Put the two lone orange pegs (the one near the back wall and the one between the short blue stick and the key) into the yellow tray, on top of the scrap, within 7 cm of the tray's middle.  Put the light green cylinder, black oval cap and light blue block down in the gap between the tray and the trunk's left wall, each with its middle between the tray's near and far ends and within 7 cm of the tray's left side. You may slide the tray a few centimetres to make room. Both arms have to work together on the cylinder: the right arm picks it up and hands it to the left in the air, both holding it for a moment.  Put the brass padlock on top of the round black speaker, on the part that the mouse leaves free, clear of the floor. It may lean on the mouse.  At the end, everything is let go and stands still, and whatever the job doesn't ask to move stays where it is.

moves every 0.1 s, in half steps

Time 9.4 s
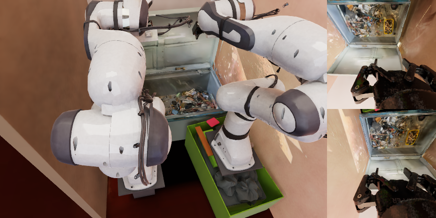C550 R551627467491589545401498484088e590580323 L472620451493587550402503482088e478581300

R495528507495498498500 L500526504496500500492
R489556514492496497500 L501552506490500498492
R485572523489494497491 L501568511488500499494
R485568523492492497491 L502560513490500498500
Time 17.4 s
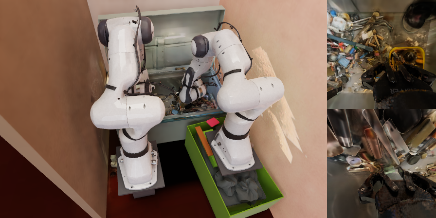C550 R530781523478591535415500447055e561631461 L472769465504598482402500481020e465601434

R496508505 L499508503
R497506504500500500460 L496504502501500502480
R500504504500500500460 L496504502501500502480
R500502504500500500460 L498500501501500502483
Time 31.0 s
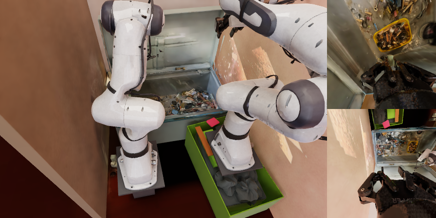C550 R572622460493595531401499484056e593581322 L442739481492599512479510403022e477583423

R523496497507494496500 L463556507491482518490
R508498498e491508491 L465560507492480520490
Re488500499 L467556506493482517490
L471556508493484517490
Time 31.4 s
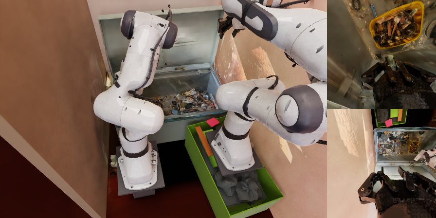C550 R574622460494594533402500482056e593583321 L436752482478598505492503400022e490599431

R503498501 L467558506493482517490
L473552505494484514490e548576518
L481556503496494506490e508562521
L479558502
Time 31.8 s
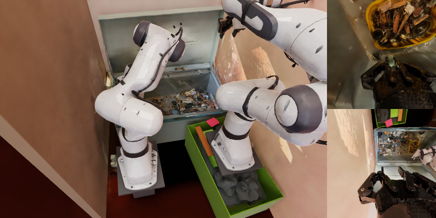C550 R574621460494594533402500482056e592583320 L432764482471596499500499400022e497613435

L479548502
L488546504
L499538503
L494540501
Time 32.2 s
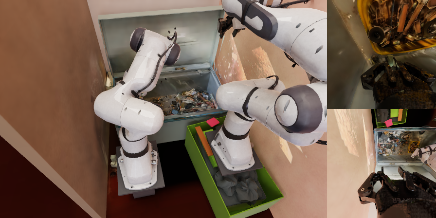C550 R574621460494594533402500482056e592583320 L430772482472596499500499400022e493620438

L489528501
L495518503
L499516503
L497522499
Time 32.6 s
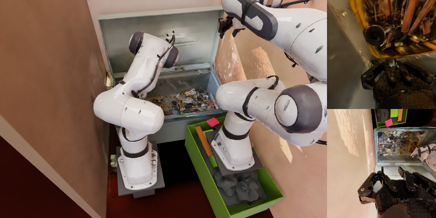C550 R574621460494594533402500482056e592583320 L430778482471596499500499400022e491625439

L496518500
L496512502
L498512501
L498514501
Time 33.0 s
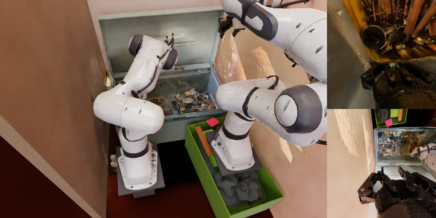C550 R574621460494594533402500482056e592583320 L429781482471596499500499400022e491627440

L496512502
L498510501
L498512501500498500514
L497512499500498500513
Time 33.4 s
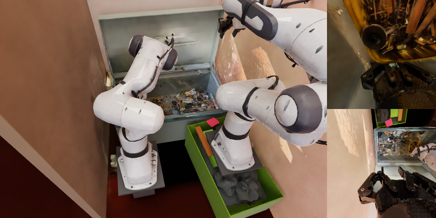C550 R574621460494594533402500482056e592583320 L429781482471596499500499400025e490628440

L497512499500500500513
L497504499500500500507
hold
hold
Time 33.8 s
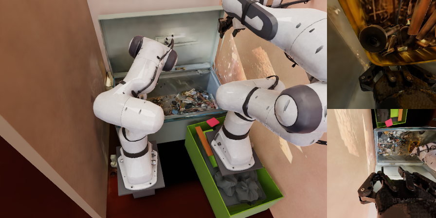C550 R574621460494594533402500482056e592583320 L429783482471596499501499400034e490629440

hold
hold
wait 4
L501474502
L503446501
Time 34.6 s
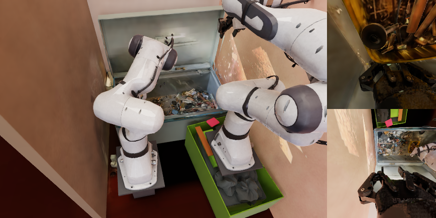C550 R574621460494594533402500482056e592583320 L429779482471596499501500400034e491626439

L514412502
L525398501
L550408506
L571424511
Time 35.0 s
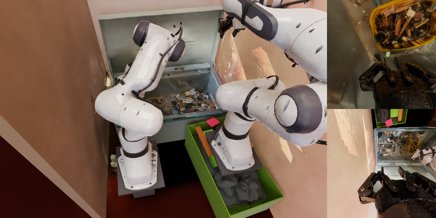C550 R574621460494594533402500482056e592583320 L437760484472596500500500400034e499611433

L575464516499502503508
L567492513499502503508
L559506515499500503506
L533504512
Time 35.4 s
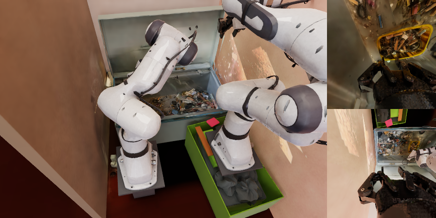C550 R574621460494594533402500482056e592583320 L451758487471596500499499400043e510610427

L541500515
L550504515501502502500
L567504522
L542504512
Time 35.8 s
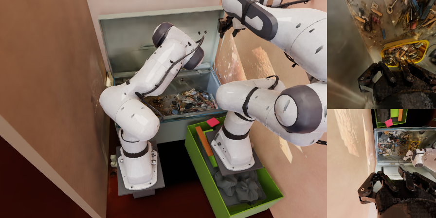C550 R574621460494594533402500482056e592583320 L462758490471596500498500400043e516611424

L535504511
L548504518
L573506524500502500500
L544504511e519510488
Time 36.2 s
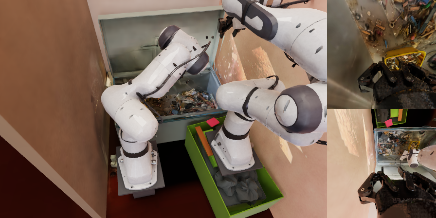C550 R574621460494594533402500482056e592583320 L474759493472596500497499400043e522613420

L534508510
L545508518
L574512523500502500500
L546510510
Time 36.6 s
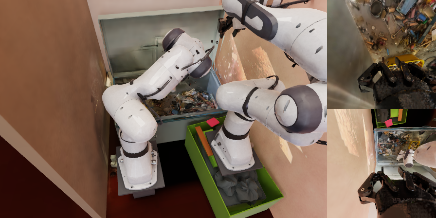C550 R574621460494594533402500482056e592583320 L485760495472596500496499400043e525616418

L535510511500500504505
L547510517501500502505
L574512523500502500505
L543510510
